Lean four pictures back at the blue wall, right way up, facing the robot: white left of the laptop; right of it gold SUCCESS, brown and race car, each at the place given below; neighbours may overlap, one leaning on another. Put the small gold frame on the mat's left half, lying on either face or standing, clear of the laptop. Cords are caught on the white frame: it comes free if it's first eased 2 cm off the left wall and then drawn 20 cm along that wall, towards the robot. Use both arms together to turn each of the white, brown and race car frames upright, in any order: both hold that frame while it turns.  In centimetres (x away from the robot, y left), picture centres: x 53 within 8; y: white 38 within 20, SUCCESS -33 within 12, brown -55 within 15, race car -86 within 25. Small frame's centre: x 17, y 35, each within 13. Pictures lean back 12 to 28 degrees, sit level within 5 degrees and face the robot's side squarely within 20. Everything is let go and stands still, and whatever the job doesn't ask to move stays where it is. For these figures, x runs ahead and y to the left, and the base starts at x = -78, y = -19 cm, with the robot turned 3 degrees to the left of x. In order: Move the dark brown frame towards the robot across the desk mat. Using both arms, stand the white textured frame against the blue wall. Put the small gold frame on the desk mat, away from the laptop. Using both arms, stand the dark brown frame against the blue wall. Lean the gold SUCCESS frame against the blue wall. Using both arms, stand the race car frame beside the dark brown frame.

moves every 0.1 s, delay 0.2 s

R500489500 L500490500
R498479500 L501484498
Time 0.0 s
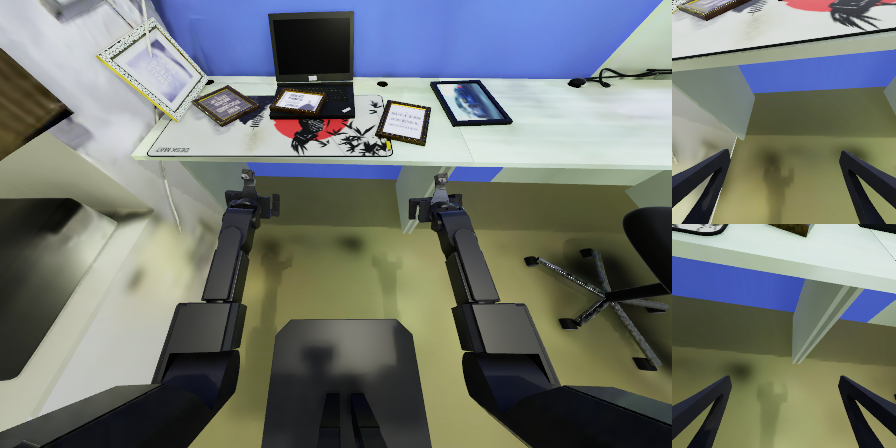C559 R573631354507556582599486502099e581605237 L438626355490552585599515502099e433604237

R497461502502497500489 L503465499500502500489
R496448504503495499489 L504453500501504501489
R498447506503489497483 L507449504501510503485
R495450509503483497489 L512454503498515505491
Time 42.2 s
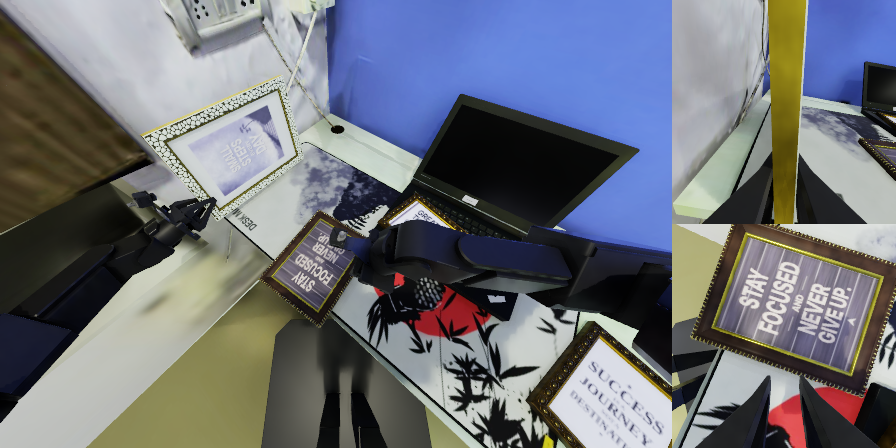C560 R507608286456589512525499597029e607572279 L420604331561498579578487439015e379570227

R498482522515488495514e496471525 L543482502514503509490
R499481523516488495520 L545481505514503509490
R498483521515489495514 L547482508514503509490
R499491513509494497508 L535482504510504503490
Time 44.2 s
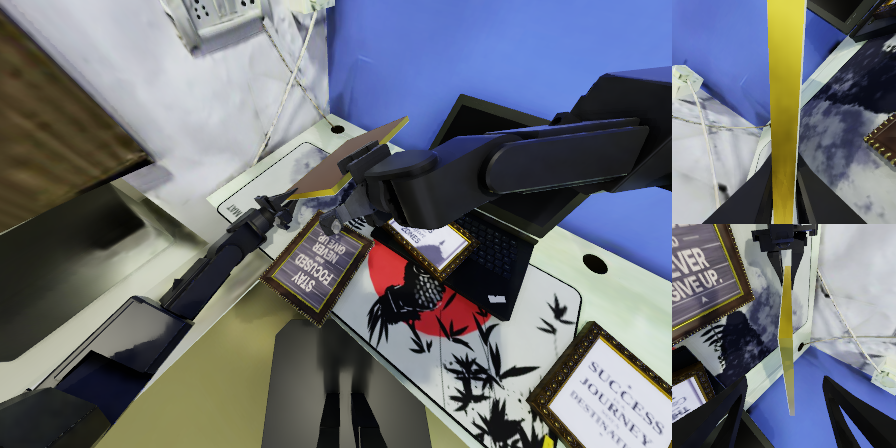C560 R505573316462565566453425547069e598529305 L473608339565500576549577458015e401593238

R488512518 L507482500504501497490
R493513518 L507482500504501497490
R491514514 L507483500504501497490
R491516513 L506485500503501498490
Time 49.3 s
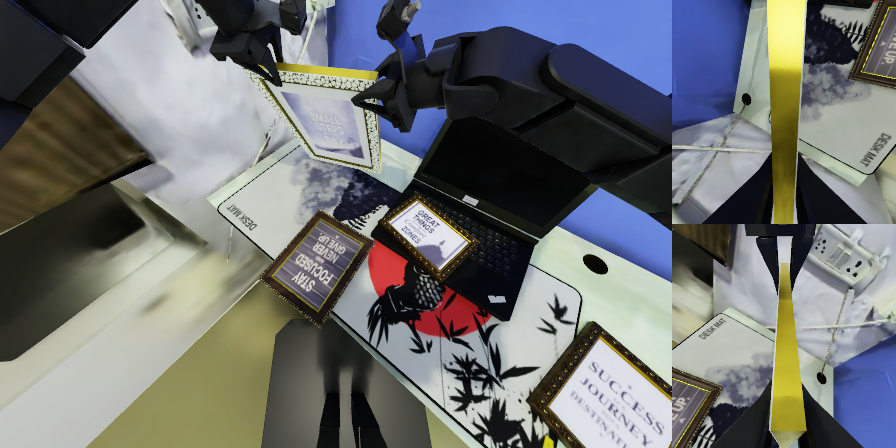C560 R507548340421538549534460585015e617541289 L475547352529591531466540415015e401515297

R506492500499502505490 L514493500498503503531
R503494501 L511496500499502500531
R501494500 L505500501499500500525
R501491501 L495501505499498500506
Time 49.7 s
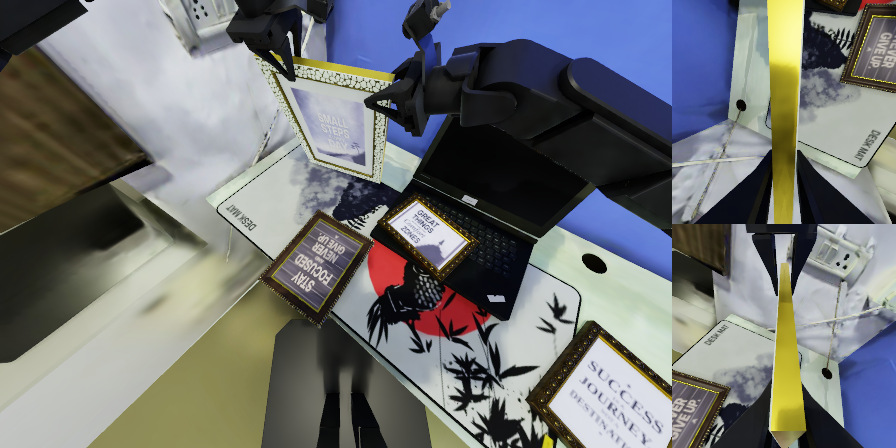C560 R512549339420535550539467586015e620543284 L482545351525594525460533415030e408504301

R501490501 L494501506
R501490501 L493501506
R501491502 L494501505
R501492502 L492492503
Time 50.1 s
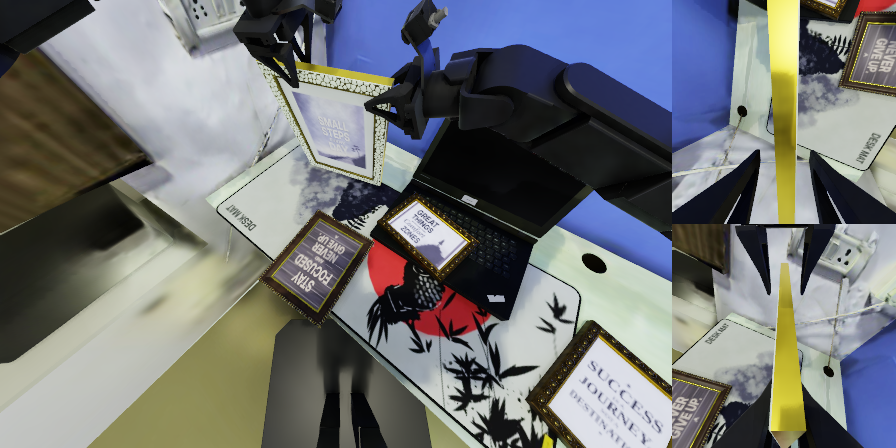C560 R512550339420535549540468586015e620544284 L483545351526594524458533415044e409503301

R501493502 L489482500
R501494501 L486475500
R500496501 L485477501e494473488
R500496500 L487485500e496476489
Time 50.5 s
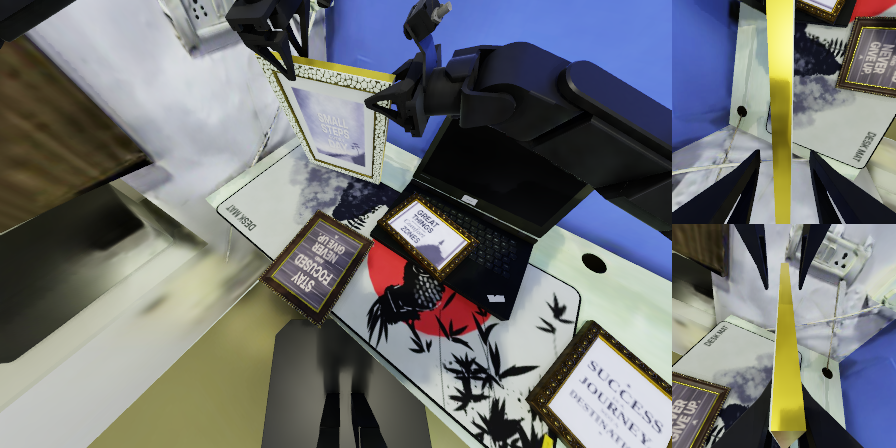C560 R512549340420534550540468586015e620544284 L482538350527594523459533415044e409499300

R500496500 L488487501501498502500
R500497500 L491491500
R500498500 L492494501
L492494501
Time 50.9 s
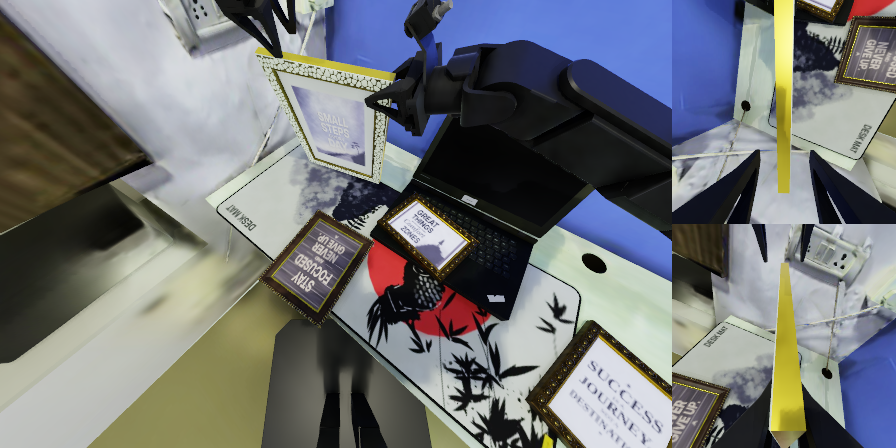C560 R512548340420534550540468586015e620544284 L479533349526594524459533415044e408492297

L492492501
L492492501e499487494
L492492502e499487494
L491494503
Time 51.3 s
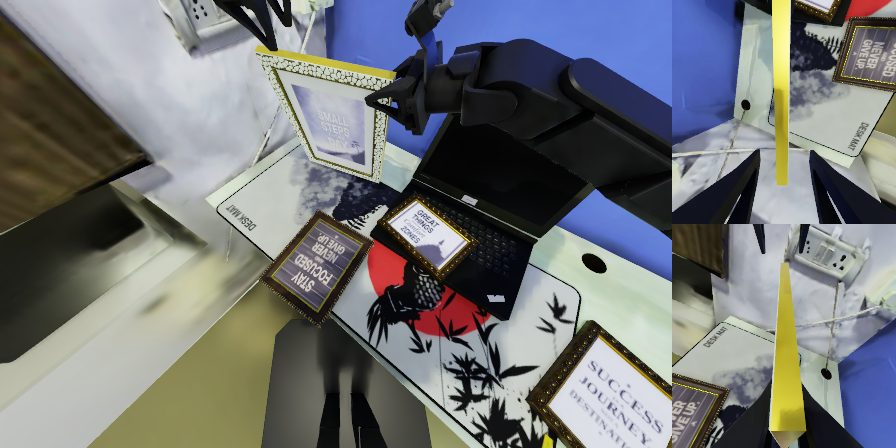C560 R512548340420533550540468586015e620544284 L478530348527594523459533415044e407490296

L494498503
L495501502
L496500502
L496500502
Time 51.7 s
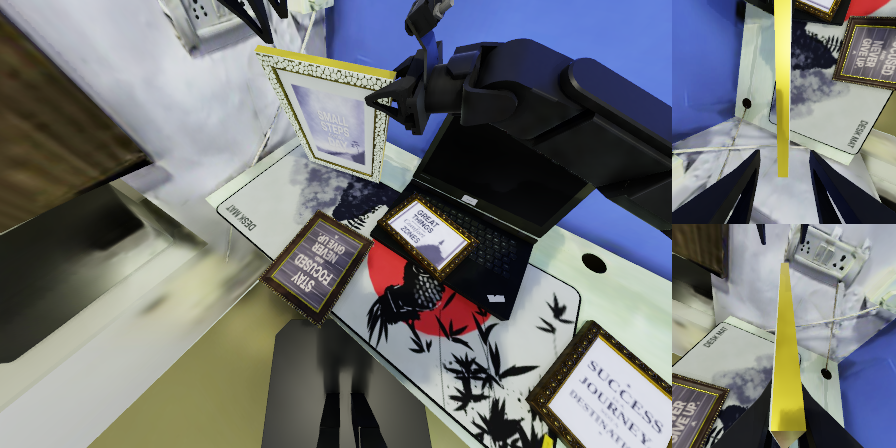C560 R512548340420533550540468586015e620544284 L477529348526594524459533415044e407487295

L496500502
L497500501
L498500501
hold
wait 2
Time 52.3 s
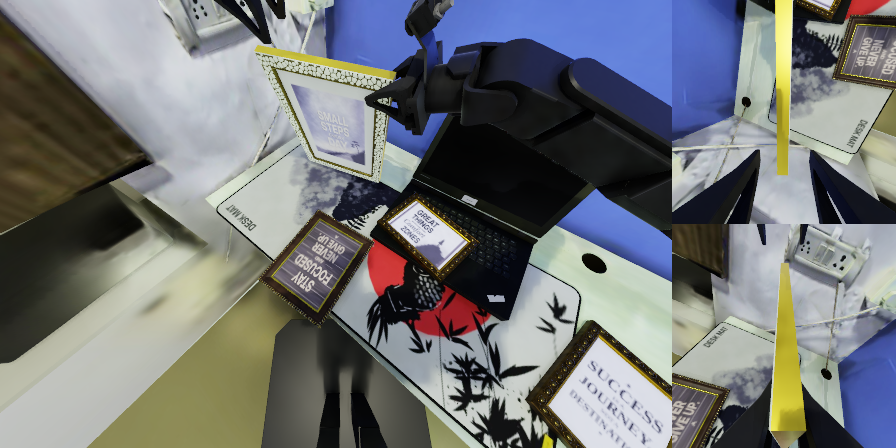C560 R512548340420533550540468586015e620544284 L476529349525594524460533415044e407487294

hold
R504496506500501500490
R509492512499502501490
R517493524498505502490
R526497534497508501490
R526502531496508500490
R526502531497508501490
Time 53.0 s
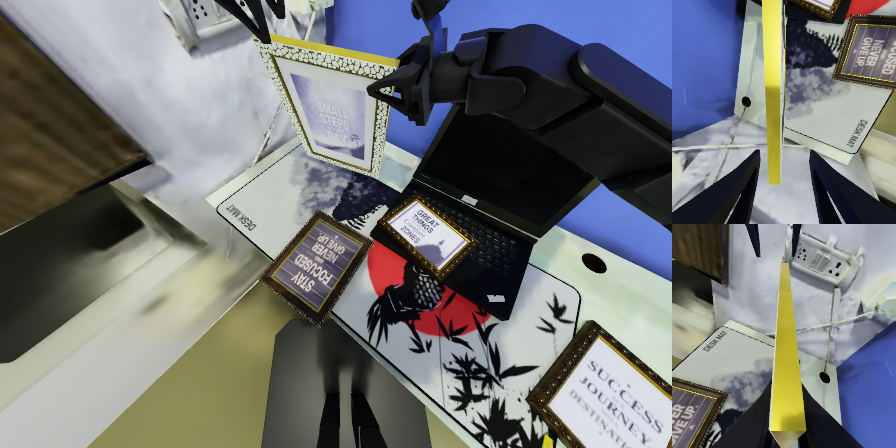C560 R513545343419532550541469586015e621542284 L476529349525594524460533415044e407487294

R525501531497507502490
R526500533497508502490
R529499535496509502490
R531499537496509502490
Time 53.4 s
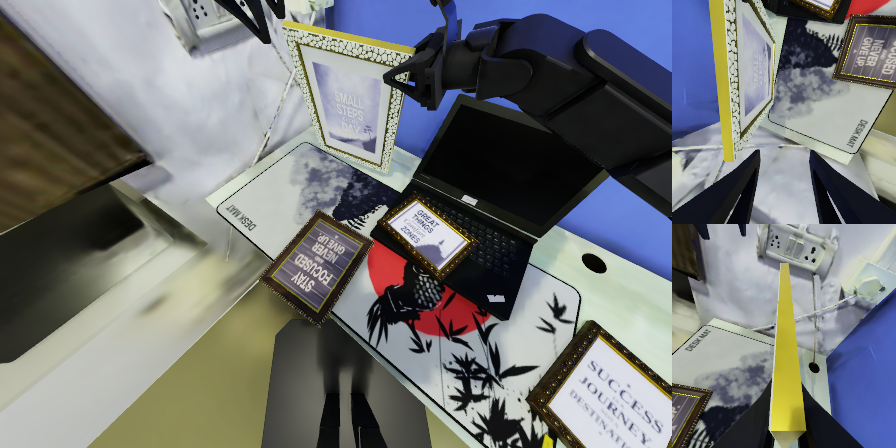C560 R522545355423532556549474583015e622540284 L476529349525594524460533415044e407487294

R529499534497508501490
R529499534497508502490e498501502
R527499533496508502490e496502503
R524503530496508502490
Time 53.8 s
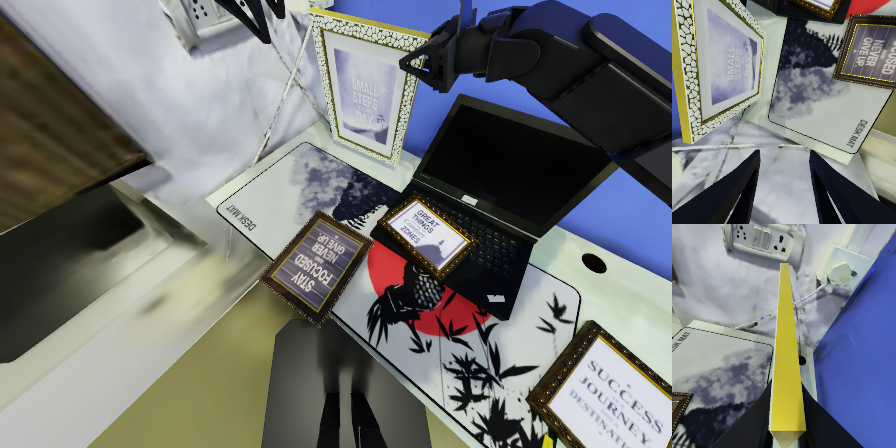C560 R532544366428533561556477579015e622539284 L476529349525594524460533415044e407487294

R514508522497505502490
R505511512498502502490
R499515506
R497518503
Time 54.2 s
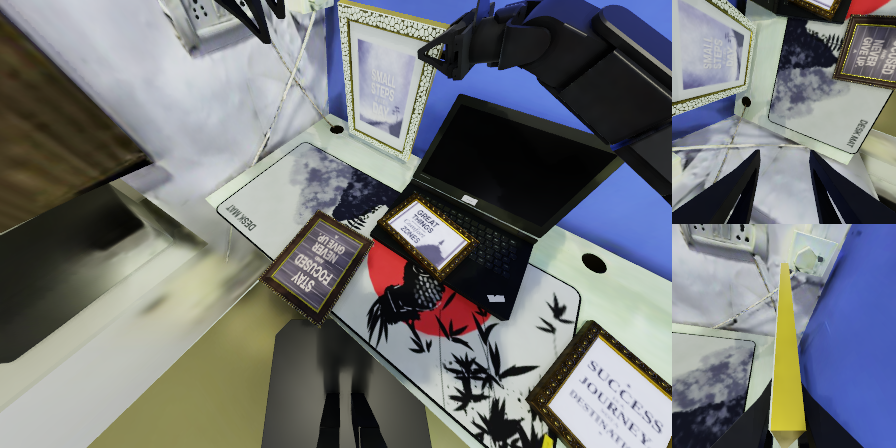C560 R541545375433534566564481574015e622539284 L476529349525594524460533415044e407487294

R497522501
R498522499497500499514
R498520499497500499510
R498517499497500499508
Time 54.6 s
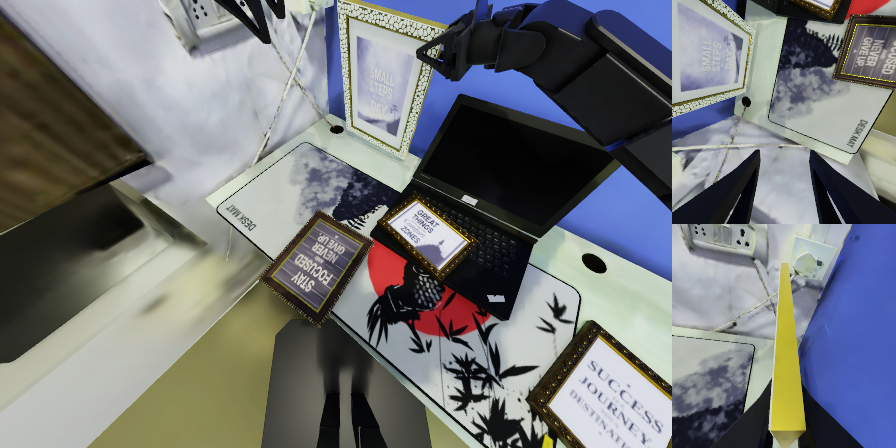C560 R540545376432531566564481575015e621540285 L476529349525594524460533415044e407487294

R498520499496500498500
R498520499496500498500
R498520499496500498500
R503517503496504499505
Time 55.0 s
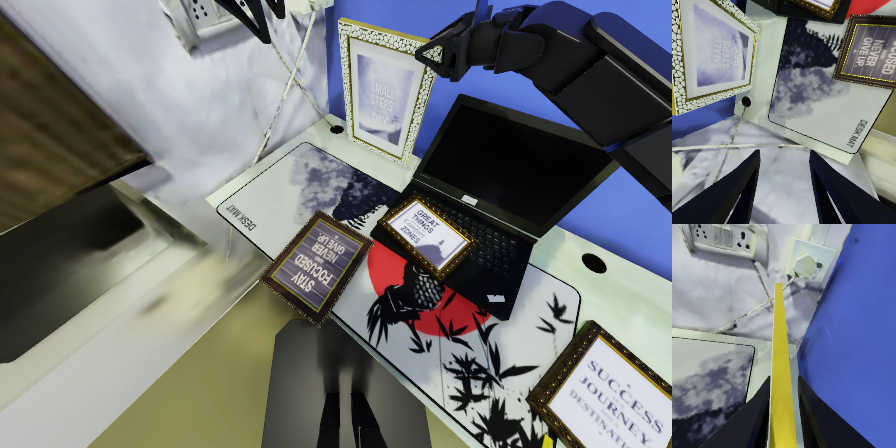C560 R540545376431530566564481575023e621540284 L476529349525594524460533415044e407487294

R508514507496507500505
R511509508497509501507
R513505511498512502505
R514505512498513503507
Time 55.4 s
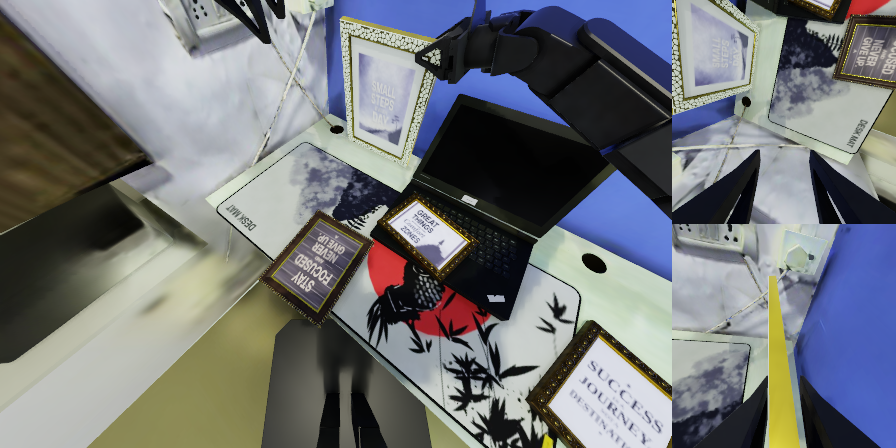C560 R543547380438532572571483568029e621541285 L476529349525594524460533415044e407487294

R512504511498513502506
R510504511498514502508
R510503512498515502506e490512505
R510505512497515502508
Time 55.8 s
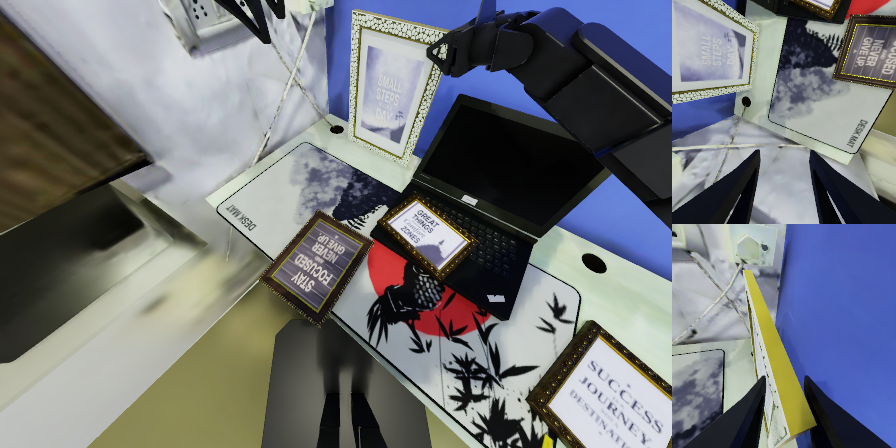C560 R551547386454531583585487552036e620543285 L476529349525594524460533415044e407487294

R510505512496514503506
R513505512495511502500
R516503512495508502500
R521501513494506503500
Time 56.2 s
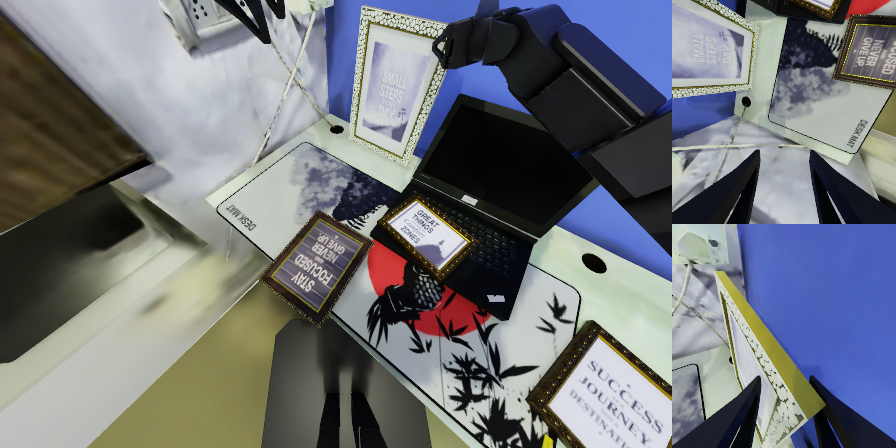C560 R557548392473535590595492531044e616546288 L476529349525594524460533415044e407487294

R523496513495504504500
R520493510497503504500
R518496508497503503500
R517495500498501502500
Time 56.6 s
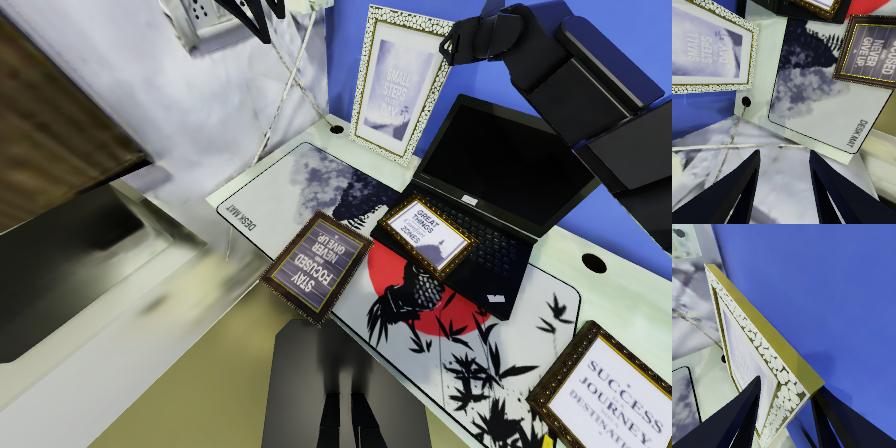C560 R563549395477540589596496526044e615545289 L476529349525594524460533415044e407487294

R518491494
R516489487
R515490484
R506492484
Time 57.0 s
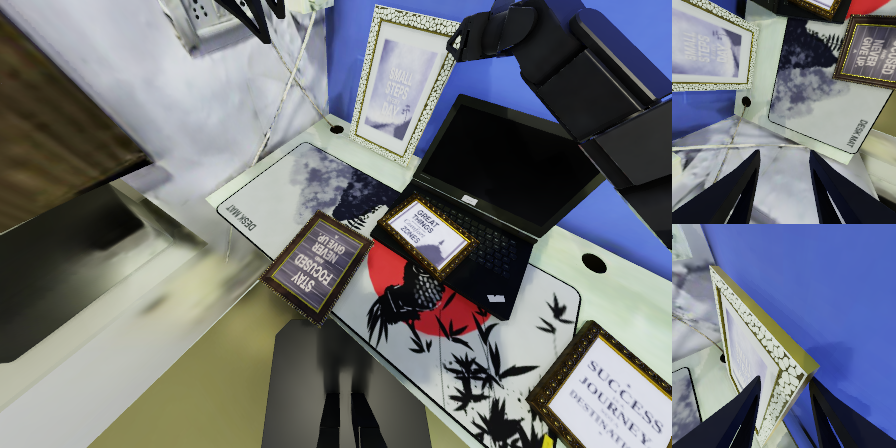C560 R568548396477541588597500525044e616544288 L476529349525594524460533415044e407487294

R501498486
R500501487e504506492
R500503487e504507493
R501502489
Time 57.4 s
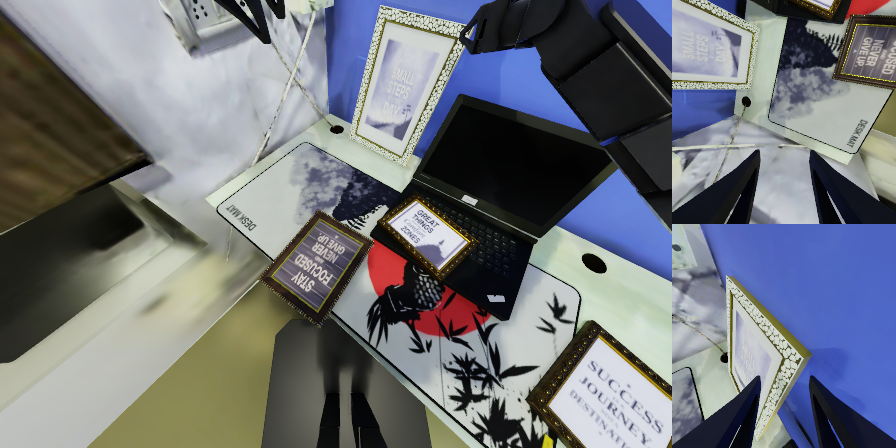C560 R570544391477541588597500525044e620543285 L476529349525594524460533415044e407487294

R501501489
R503500490
R503501491
R503503493
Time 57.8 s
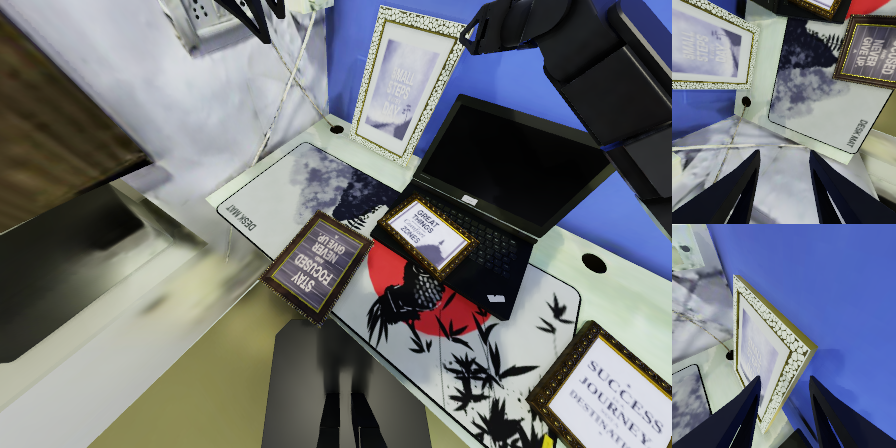C560 R569543388476540588597501526044e620545284 L476529349525594524460533415044e407487294

R504504495
R505505496
R505505496
R505505496
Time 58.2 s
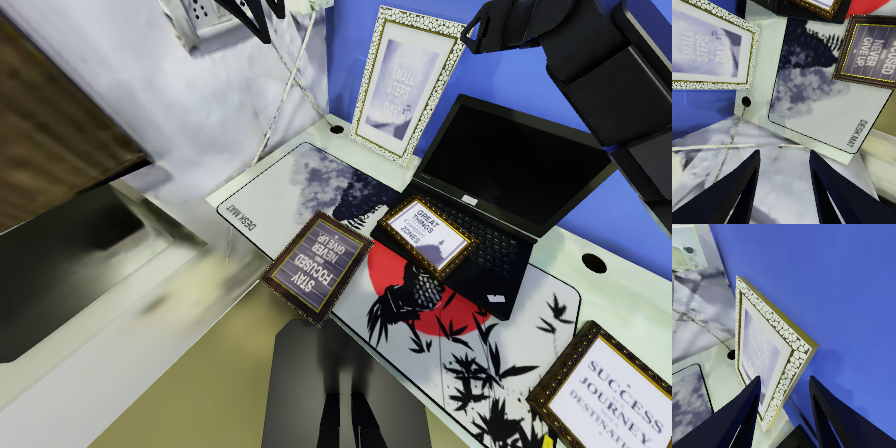C560 R568542387476540588597501526044e621545283 L476529349525594524460533415044e407487294

R505505496
R504503498
hold
hold
hold
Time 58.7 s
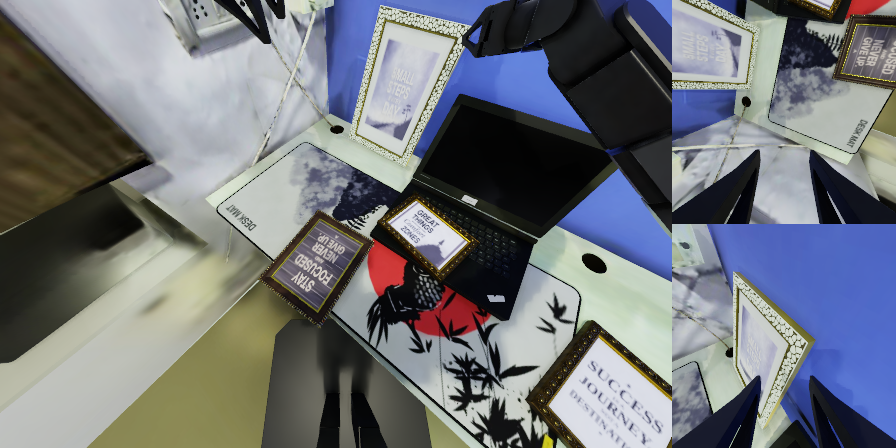C560 R569544387477541588597500525044e622545282 L476529349525594524460533415044e407488295

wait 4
R493500492 L506507498500502499500
R487500485 L512515497500503499500
R475500473 L523527493498506498494
R469499466 L530536489498509497494
R464504456499496498500 L540541485497512496492
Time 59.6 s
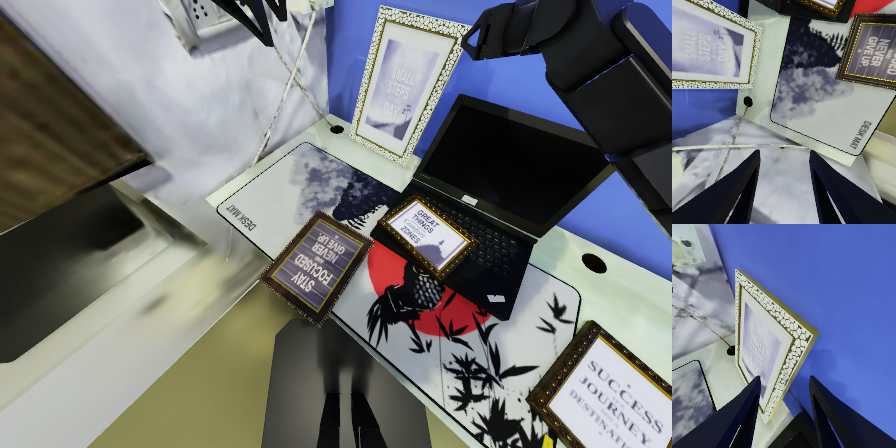C560 R567544381479542589597501523044e622546281 L477533350527593525460534415042e407492297

R464508450498495498500 L544543483497513496495
R472519446495493497500 L545544484498513496492
R481525445494492496500 L545544482497513495494
R496530449492492495489e516508471 L544542482497512495492
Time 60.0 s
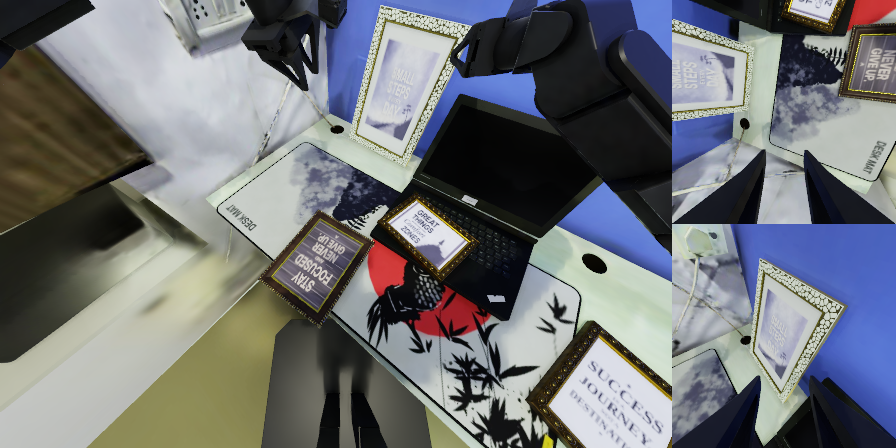C560 R557546366478544587597500525044e623549278 L489548348533592520452535419032e411505302

R503534451491491494489e519506466 L543541484498512495495
R510534455491493496489 L544541484497512494492
R513532455490493495495 L544542484496511494495
R513532456491493495492 L541542488497509495492e530540505
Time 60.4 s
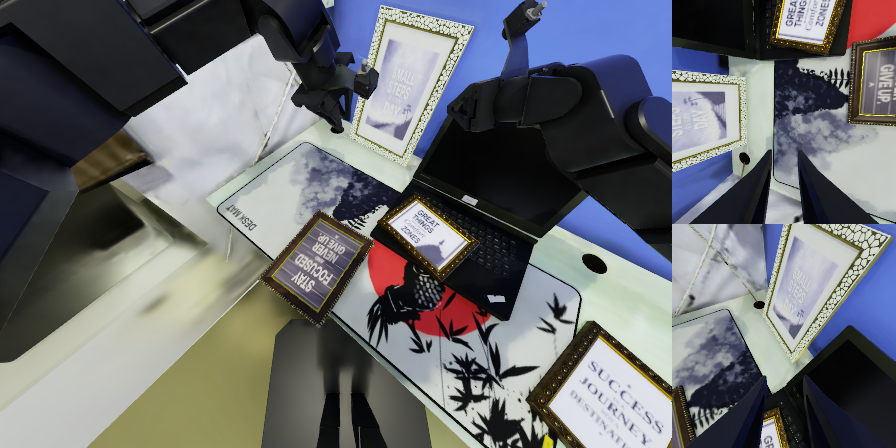C560 R558561344473557577593496536031e631550264 L506568343542590511441537428020e421525308

R512533455490492495495 L541540488496509494495e530534503
R513535455489492495492 L539540488497510495494
R514533456490493495495 L541541487496509494500
R515535455489494495492 L538538485495508495500e529514503
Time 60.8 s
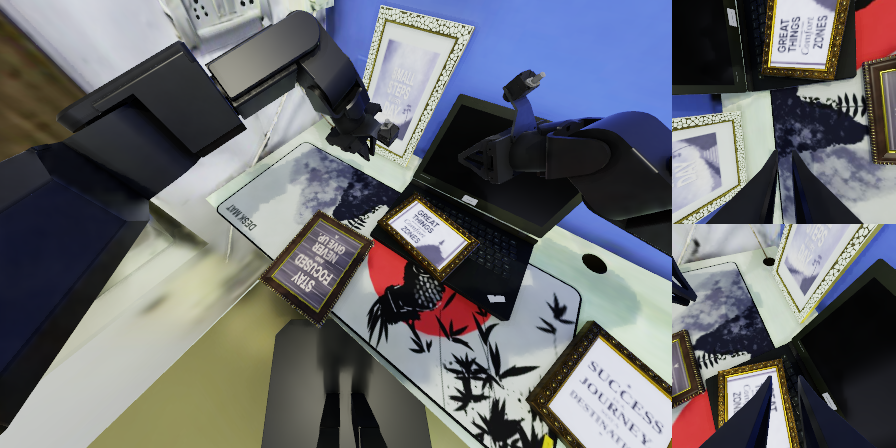C560 R563574326470569566588494547021e639544250 L521585341548588505434540437011e432540310

R513536454489493495495 L533533489497507496500e526501504
R513539453488493495494 L521530495500507500492
R513540452487493495500e506477482 L518524495499505499492
R513537456488494495500 L515524496500503500500
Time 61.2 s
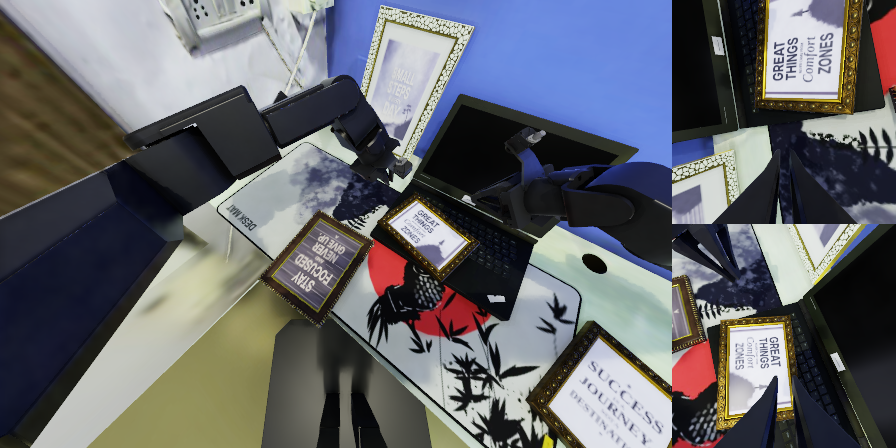C560 R570587310470579554583493556011e644533239 L533600336554584494430541442000e441546311

R512532461490495496500 L511527495499502500500
R510525471493496497491 L508527495
R510527473492497497491 L504526494
R507528481494498498500 L504514496
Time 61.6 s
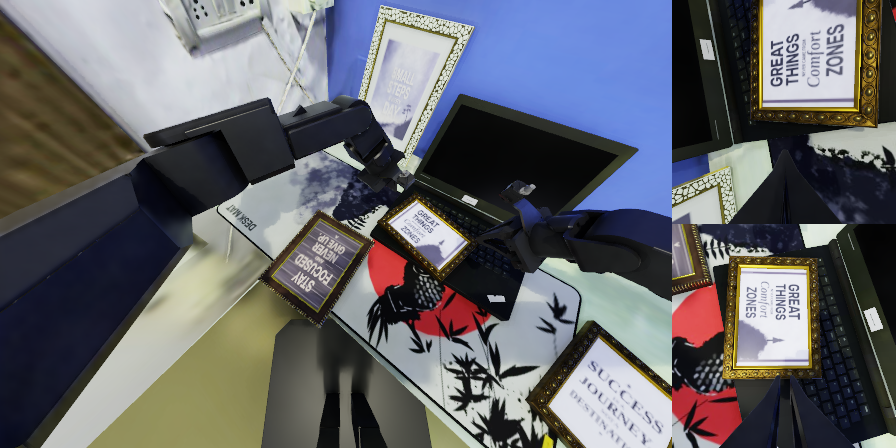C560 R574600294471587541578497563000e646526235 L537609337555583493429542444000e446547311

R508530486496499497500 L504504497
R508531493497500498500 L506500497
R504529496 L505500497
R501521499 L505500497
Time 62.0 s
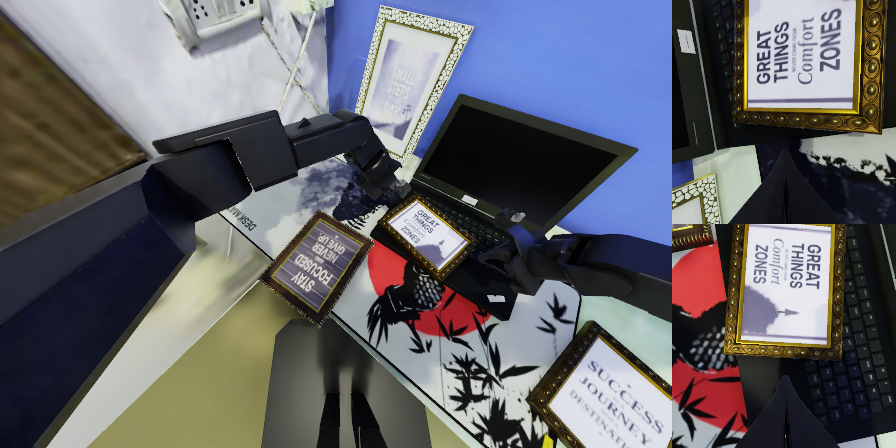C560 R576607289472589536575497566000e646526234 L536612336554584493429541443000e447549311

R500513498 L505500497
R501507499 L504500497
R500507500 L502500498
R500507499
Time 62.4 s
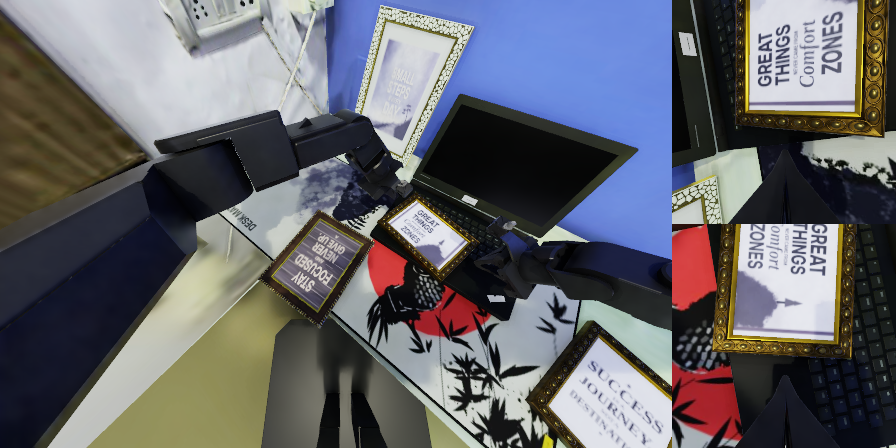C560 R576611288472589536575497566000e645529235 L537612336554584492428542444000e448549311

R499505500
R500502500
hold
hold
